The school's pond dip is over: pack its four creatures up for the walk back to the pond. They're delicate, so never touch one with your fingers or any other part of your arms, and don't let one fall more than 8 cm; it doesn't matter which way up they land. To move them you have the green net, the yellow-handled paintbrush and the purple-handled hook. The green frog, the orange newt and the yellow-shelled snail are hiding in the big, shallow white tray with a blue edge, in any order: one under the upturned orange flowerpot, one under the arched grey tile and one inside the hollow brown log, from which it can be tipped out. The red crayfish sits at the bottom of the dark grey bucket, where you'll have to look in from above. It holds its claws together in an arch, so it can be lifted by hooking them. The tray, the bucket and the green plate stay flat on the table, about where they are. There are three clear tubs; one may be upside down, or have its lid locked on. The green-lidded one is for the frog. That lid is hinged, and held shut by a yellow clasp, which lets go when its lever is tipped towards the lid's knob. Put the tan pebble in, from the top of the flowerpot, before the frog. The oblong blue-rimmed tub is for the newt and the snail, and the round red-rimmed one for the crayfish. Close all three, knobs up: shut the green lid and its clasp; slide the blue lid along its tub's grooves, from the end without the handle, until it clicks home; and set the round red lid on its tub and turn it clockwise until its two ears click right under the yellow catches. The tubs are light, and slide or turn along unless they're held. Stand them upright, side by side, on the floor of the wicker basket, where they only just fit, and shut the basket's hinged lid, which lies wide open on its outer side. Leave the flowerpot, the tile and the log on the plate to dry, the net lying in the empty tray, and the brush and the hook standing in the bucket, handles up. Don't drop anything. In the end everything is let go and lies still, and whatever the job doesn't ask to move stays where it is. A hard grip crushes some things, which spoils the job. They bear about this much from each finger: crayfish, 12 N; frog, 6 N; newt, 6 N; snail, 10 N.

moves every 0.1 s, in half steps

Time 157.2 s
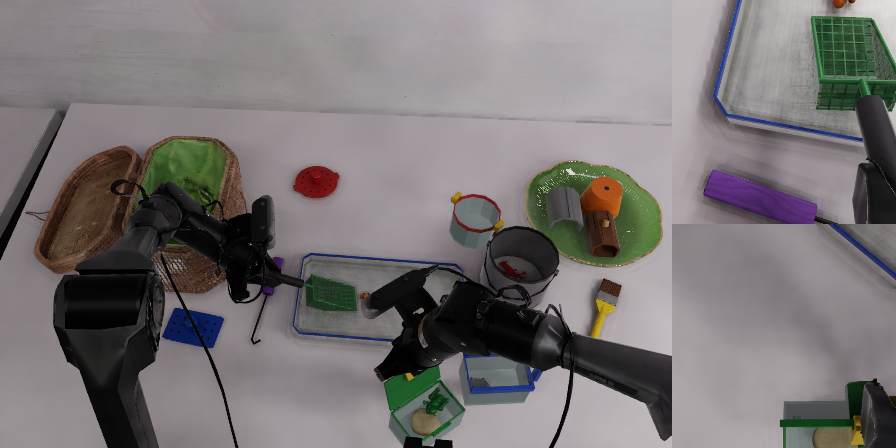C552 R522709354480594528582500558010 L475719394560580504507500400014

R518480469536498526490 L503516508
R523480460527498520490 L500510506
R531492452517498513490 L518506505
R532502448511498507490 L536506502
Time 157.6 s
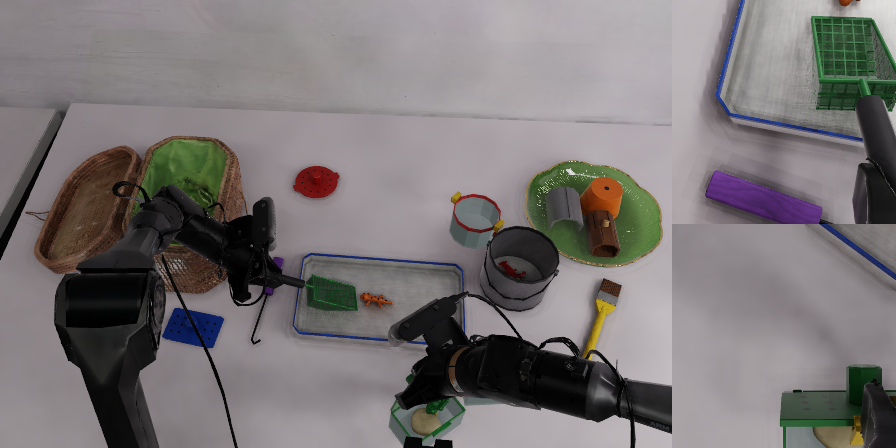C552 R527708347472587540582500557010 L476720394560580505508501400014

R531518450506498506490 L550506501
R529530454504498506490 L554504500500494500490
R521542460504498504490 L552502500500494502490
R518550467504496504490 L552502502500492502490
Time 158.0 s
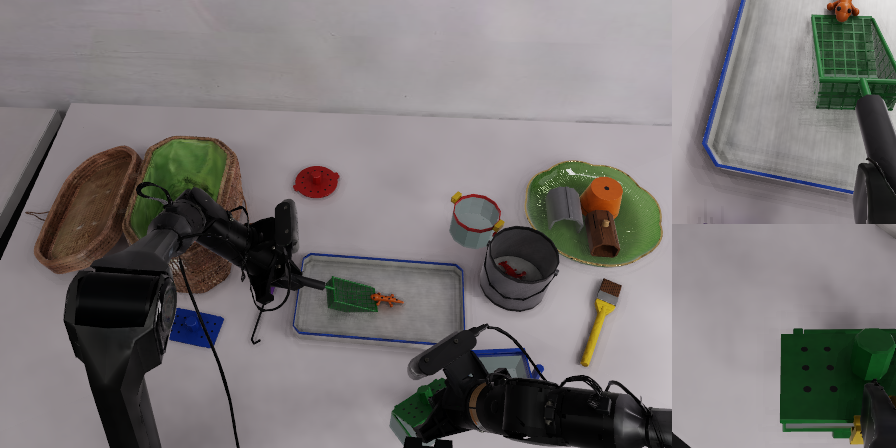C552 R532714339472587541582500557011 L484721394560579505508500400014

R510558477504496504490 L552502502502494502490
R507564483504496504490 L552502502502494502490
R501542490 L552500502502494500490
R498524494 L552500502500492500490
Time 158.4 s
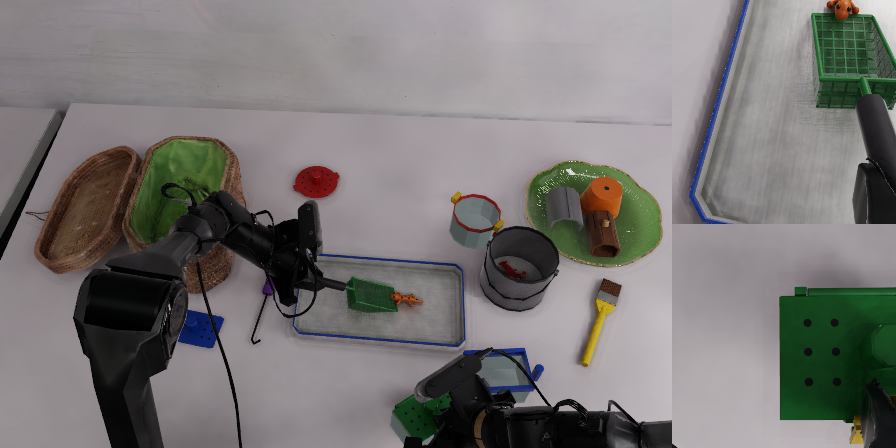C552 R534722337471586542583500557011 L493721393560580507510501401014

R496508496502496502514 L552500502500492500490
R498506496500496500510 L552500504502492500490
R500506496489496493507 L553500506502494500490
R500506496481498487500 L553500508502494500490
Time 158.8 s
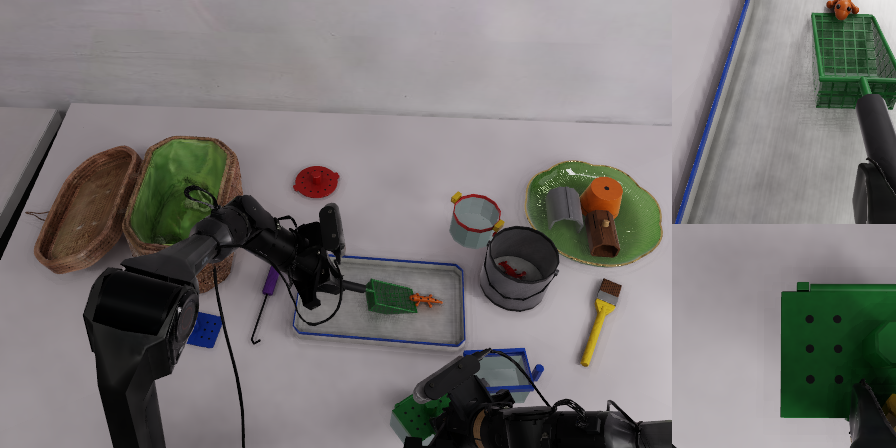C552 R534723337472587540582500558020 L501721392560580508512500401014

R500502496475498484500 L555500508502494500490
R502502498473500482500 L555500508502494502490
R506502498473498480500 L553498512502498502490
R504502496470498478500 L549498515502502502490
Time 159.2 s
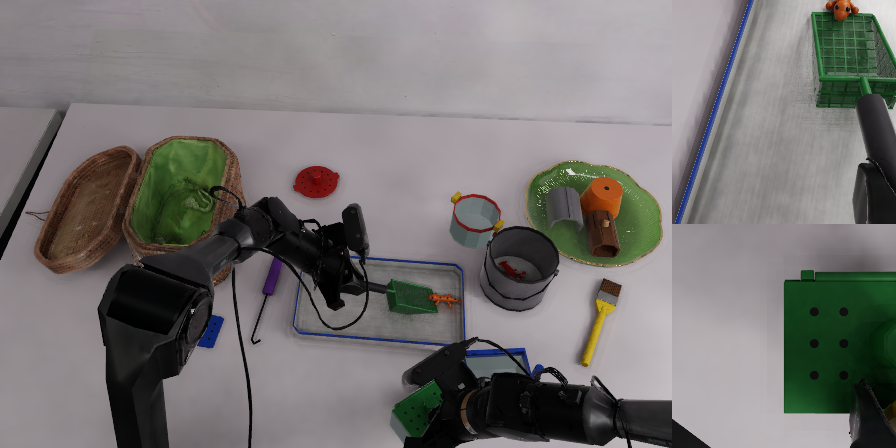C552 R534723337481595527582501557020 L509721392560580507513499401014

R504502496473498480500 L541498515504506502490
R504502494475498484500 L535498514504506502490
R504502494479500485500 L531500512504506502490
R502500496487500491500 L521498509
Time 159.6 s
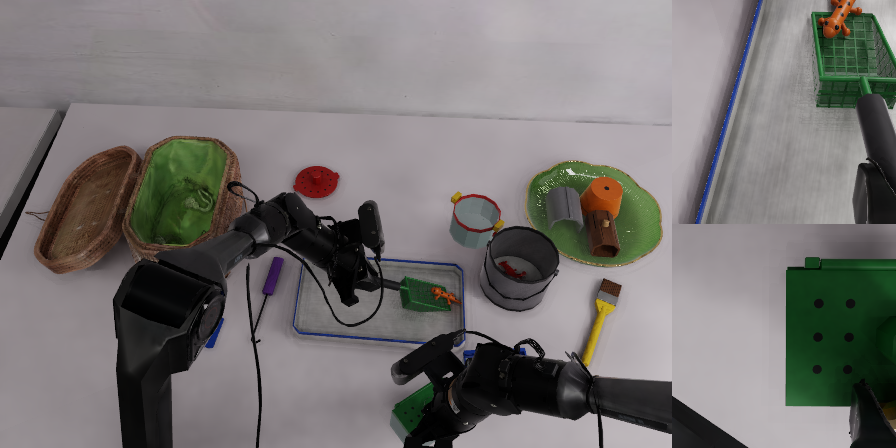C552 R534724336490598514582500557020 L514721393560580507511501401014

R502498498494500494500 L519498507502504500490
L519498507500504500490
L522498506502506500490
L524498506502506502490
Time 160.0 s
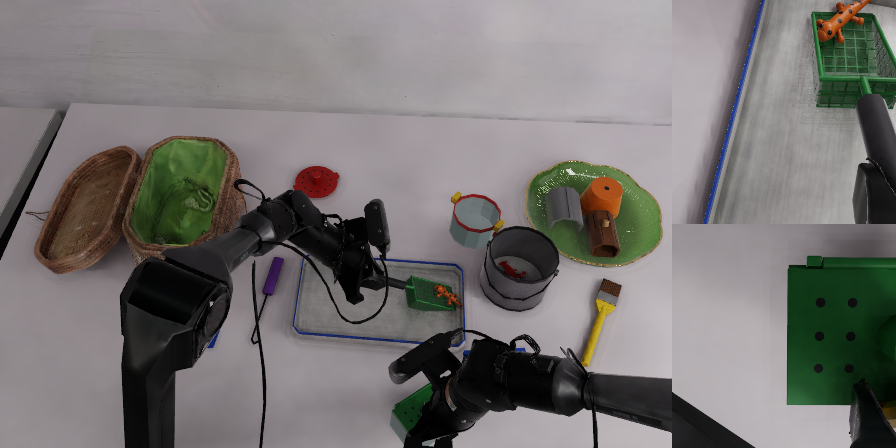C552 R534724336491599513582500558020 L517721394560580505509500400014

L522498504502506502490
L514498505
L508498503
L506498504
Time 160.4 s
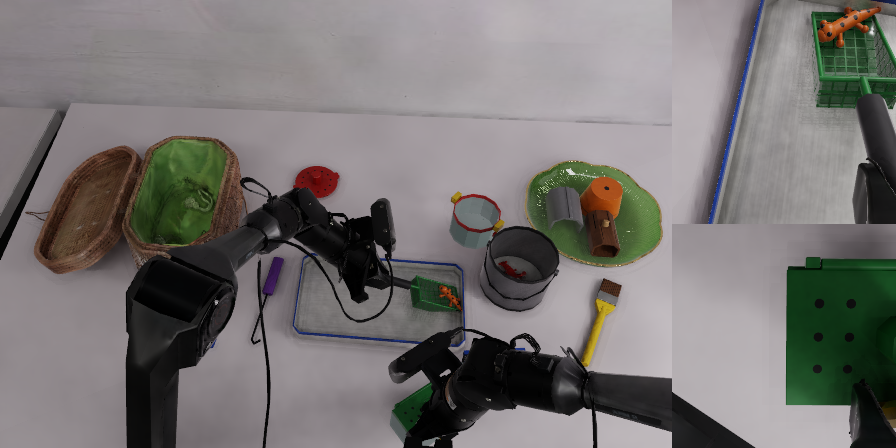C552 R534724336491599513582500558020 L518721394560580504507500400014

L506498504
L504498504
L504498502
hold
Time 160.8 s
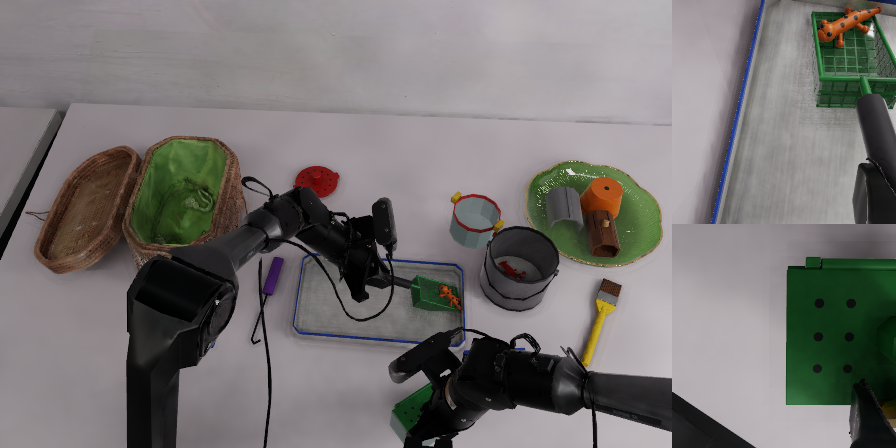C552 R534723336491599512582500558020 L518721395560580504506501400014

hold
hold
hold
R504500500498502500500 L502502506500502500490
R508500499 L503502510498506500490
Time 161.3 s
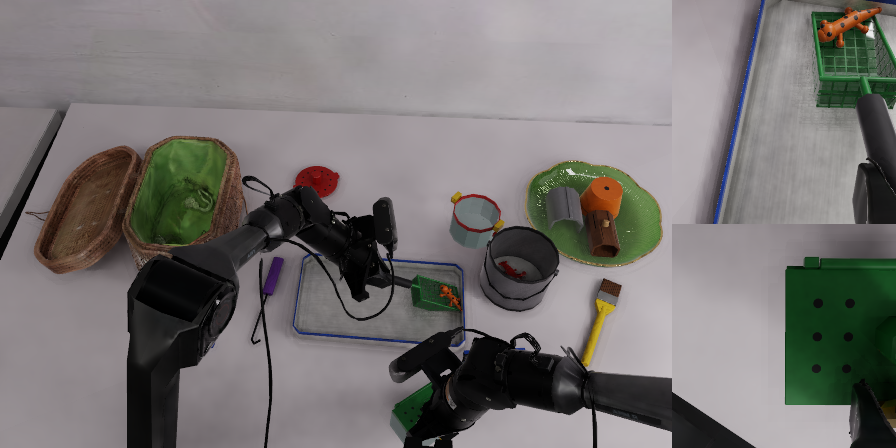C552 R534724336491599512582501557020 L519721395560580504505501400014

R508500499498504500480 L501504514498508500490
R506500498500502500480 L499504516498510500490
R504500496515500511490 L501504516500512500490
R502498494527500520490 L501504516500512500490
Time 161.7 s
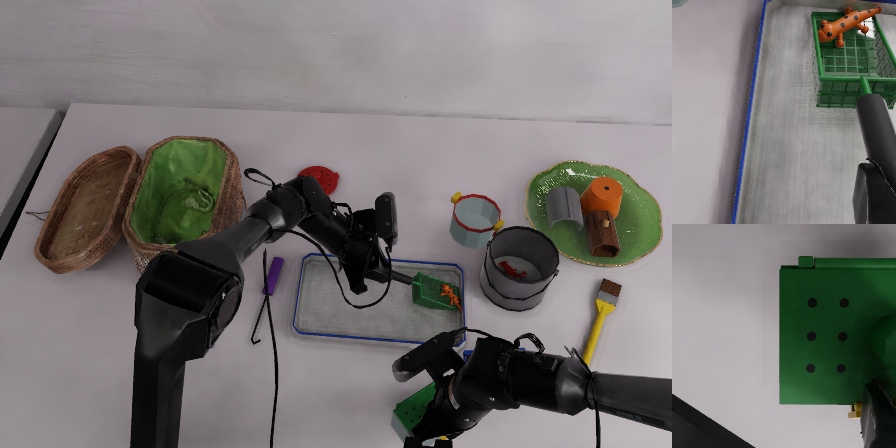C552 R535724336489598514583501556010 L519721397560580500499501400014

R502500494538500525490 L501504516500512500490
R502500494542500529490 L501504516500510500490
R502500494540500527490 L501504510500506498490
R502500494538498525490 L498504506
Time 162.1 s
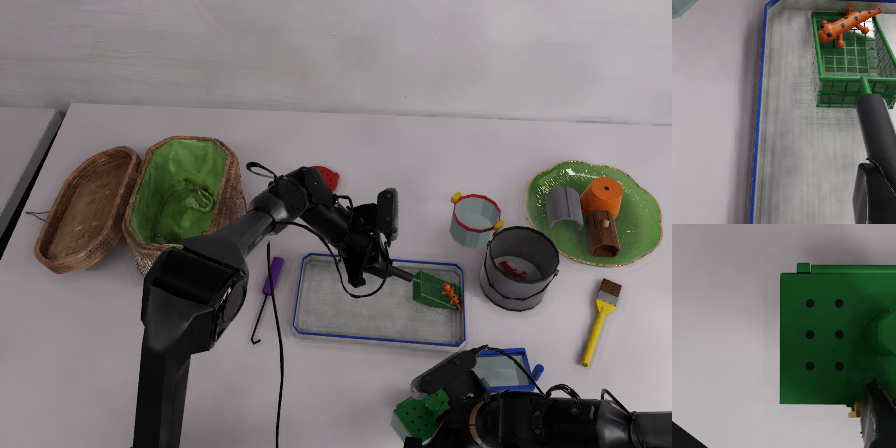C552 R535723335476590536583500556010 L519721399559580496493501400014

R504500494534498524490 L498504502
R504502494532498522490 L498504502
R506502496529498520490 L498504504
R506502496529498520490 L498504504
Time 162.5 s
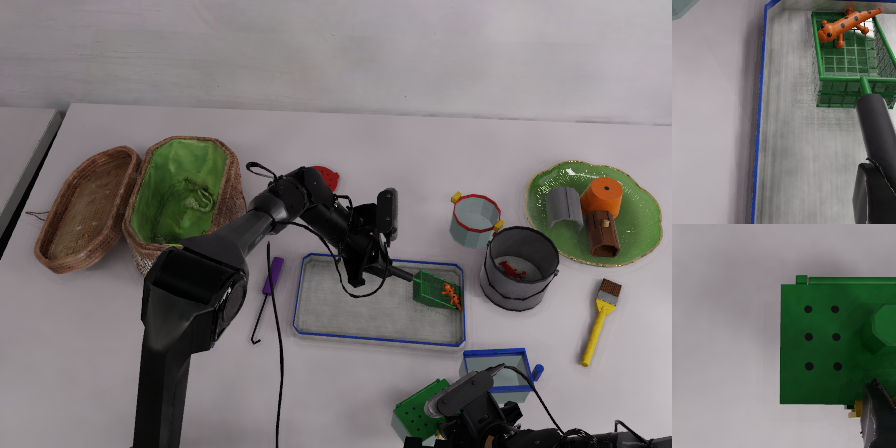C552 R535723335466579551583500556010 L519721399560580496493501400014

R504502496519498515490 L498504502
R504502496511498507490
R502500496
R504502496
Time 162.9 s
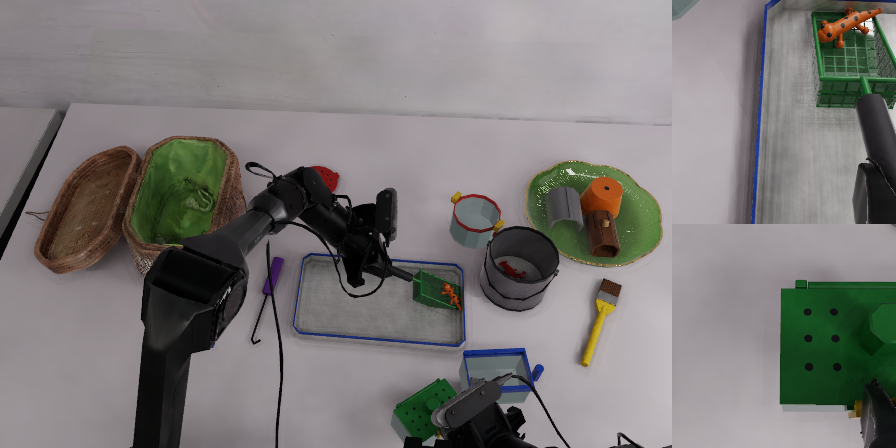C552 R536723335462574556583500556010 L519721399560580496493501400014

R504502496
R504502498
R504502498500498500516
R502502498500498500516
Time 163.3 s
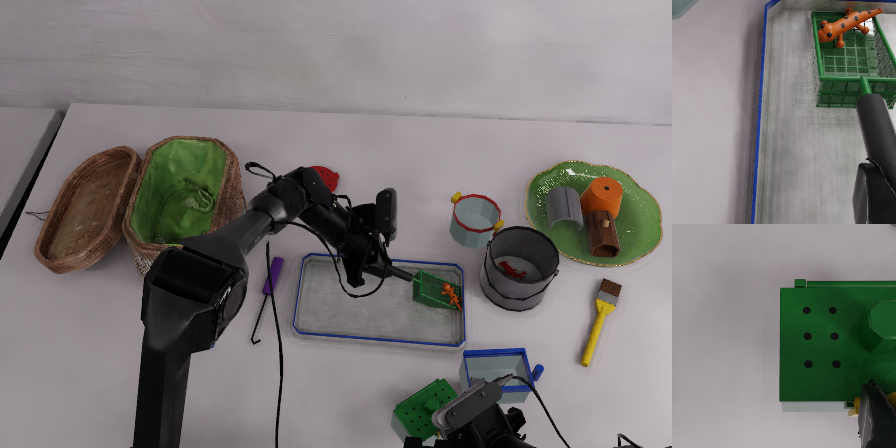C552 R536723335463574556583499556018 L519721399560580496493500400014

R502502498500498500513
hold
R496496498
R496496498
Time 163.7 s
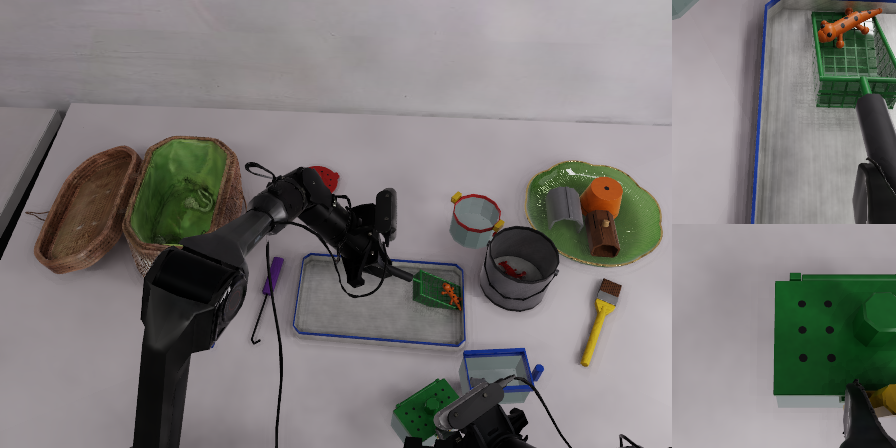C552 R536724335463574556583499556025 L519721399560580496493500400014

R496498500
R498468500
R500438502498502502500
R500442502
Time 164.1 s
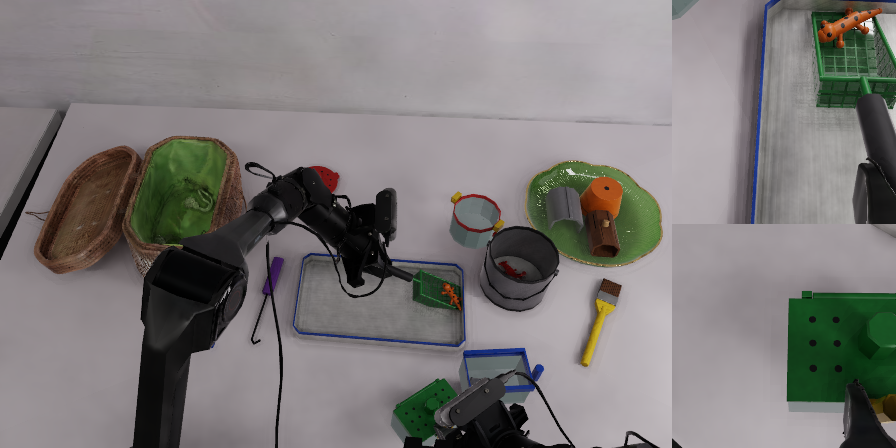C552 R535718334460573555581501558025 L519721399560580496493500400014

R512440505
R519432509496506498500
R521428511496504498500
R531428512494506498500
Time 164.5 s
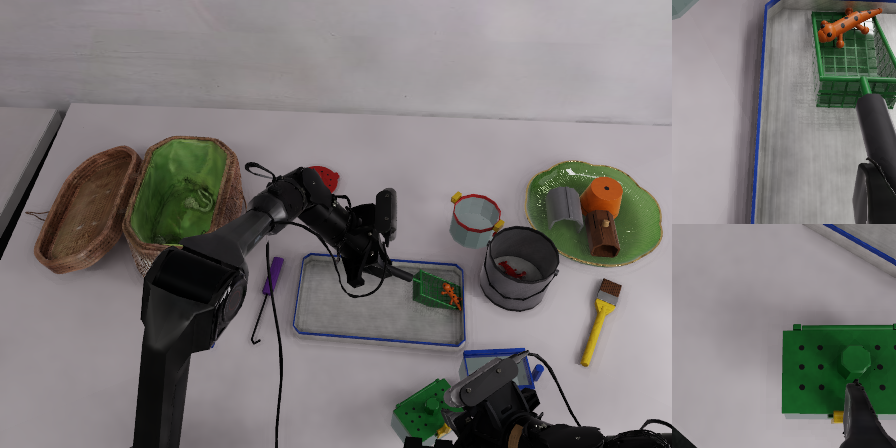C552 R537707335460573555582503557025 L519721399560580496493500400014

R541430513492506501500
R539442511492506501500
R545456513490504501500
R553468516488504501500
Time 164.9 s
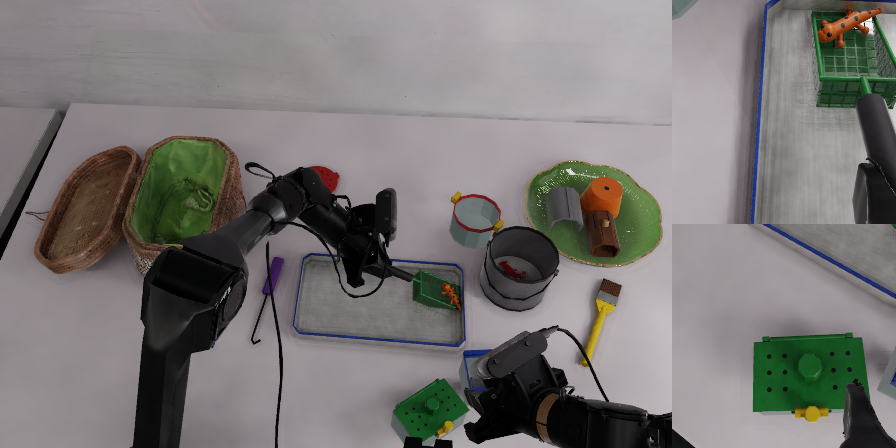C552 R544698338461575553584506553025 L519721399560580496493500400014

R557476518486504503500
R555482516486504505500
R547488513486502507500
R539490511488500507500
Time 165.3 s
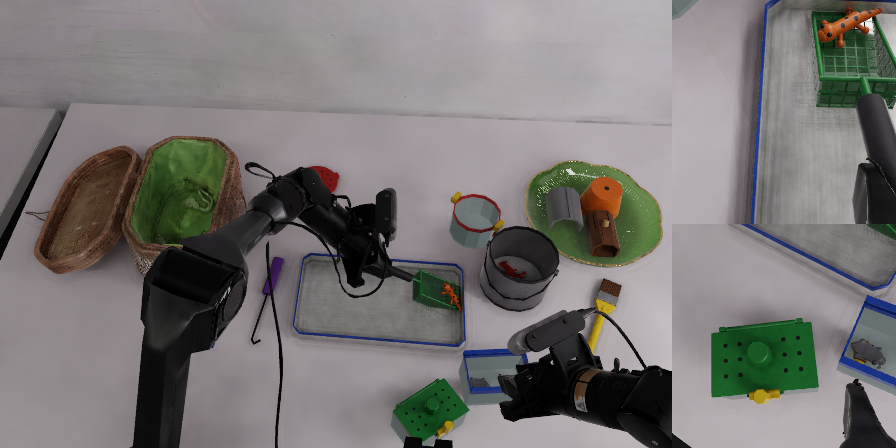C552 R555696341463579549587511549025 L519721399560580496493500400014

R535492512490498507500
R531494510490498507500
R522492506494498506500
R515490507494498506500
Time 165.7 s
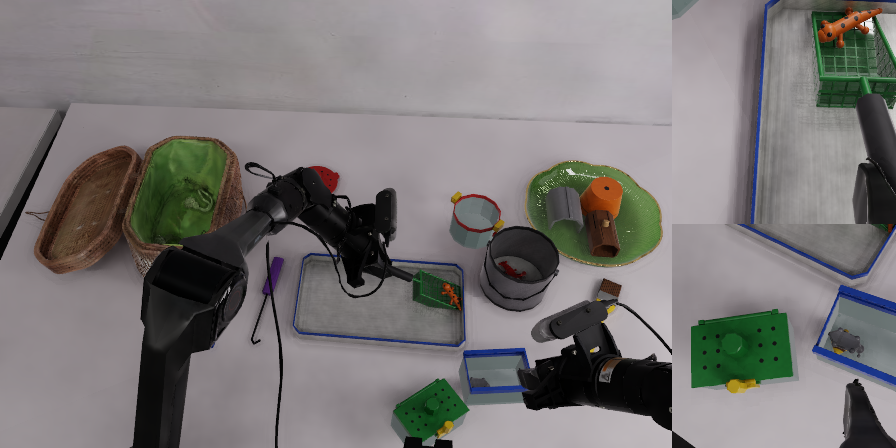C552 R561696343462580545587515547025 L519721399560580496493500400014

R513492507496500506500
R513492507496500504500
R511494507494500504500
R511496507494500504500
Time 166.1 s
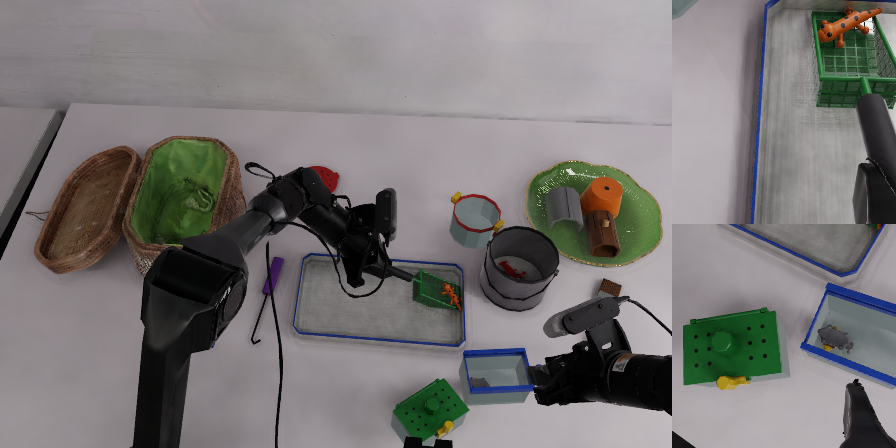C552 R564695343461581545587516546025 L519721399560580496493500400014

R509496509494500504500
R507496508494498504500
R500496506496498504500
R496496506
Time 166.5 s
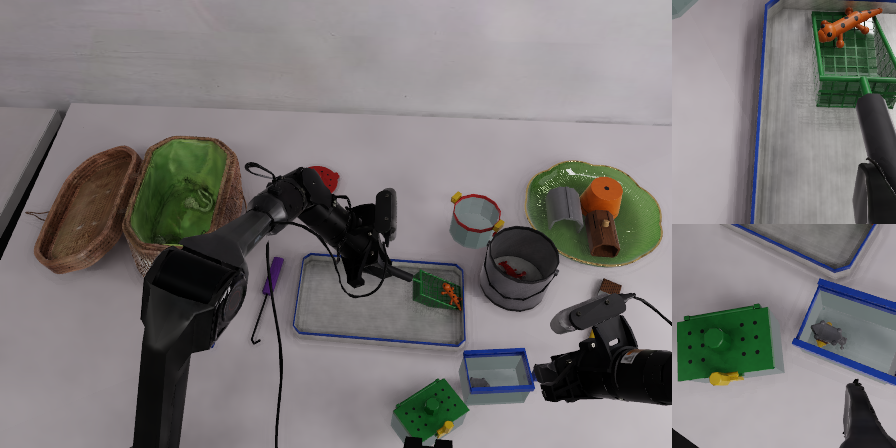C552 R566695344461581543587517546025 L519721399560580496493500400014

R494496506
R494496506
R494496504
R494496504
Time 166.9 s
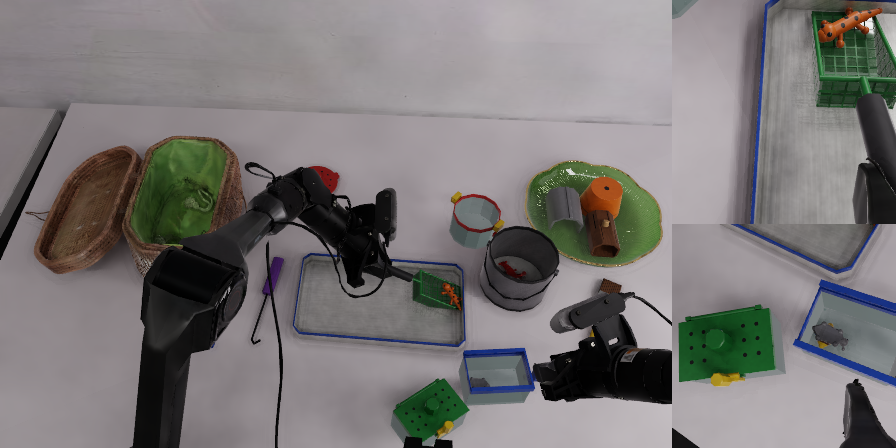C552 R565695344460581543587518546025 L519721399560580496493500400014

R496496504
hold
hold
hold
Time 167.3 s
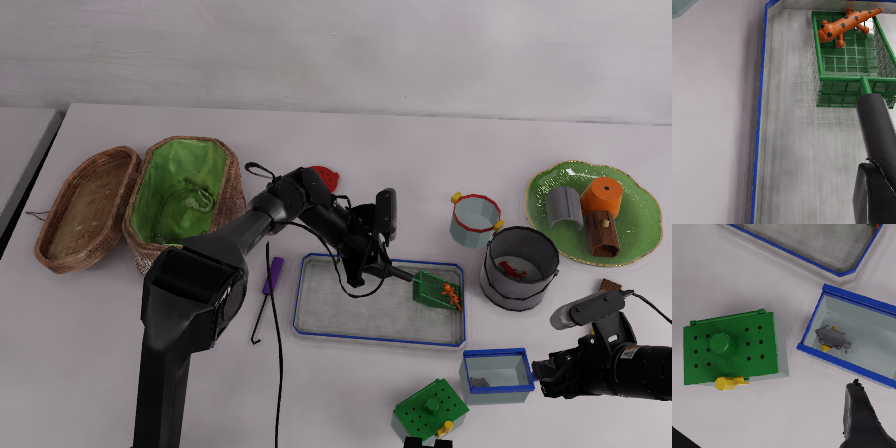C552 R565695344459581542586519546025 L519721399560580496493500400014

hold
R512506527500504498515 L498504500500500496490
R526510554502506494515 L496508500499500492490
R535514576501508492508 L494512500499500488490
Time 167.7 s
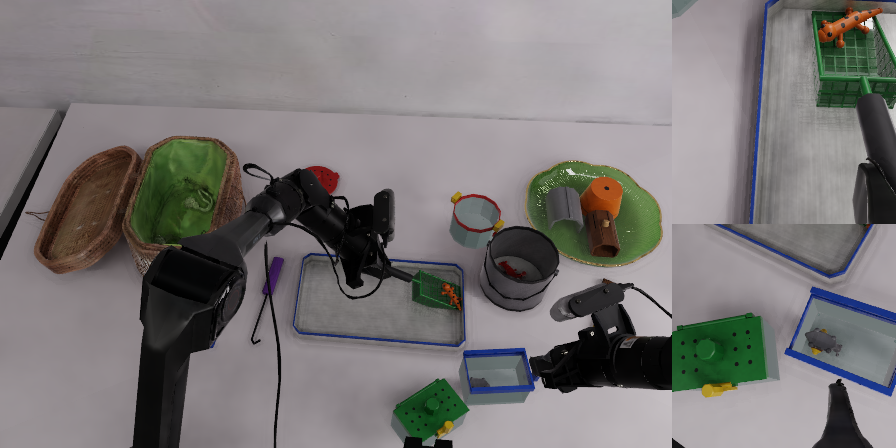C552 R567696349461582541587519545040 L519722399562578496493500400014

R528508562505506492500 L494510500499500490490
R528506564505506492515 L494510500499500490490
R531508572505508492515 L494510500499500488490
R538512584505510490508 L492512501499500486490
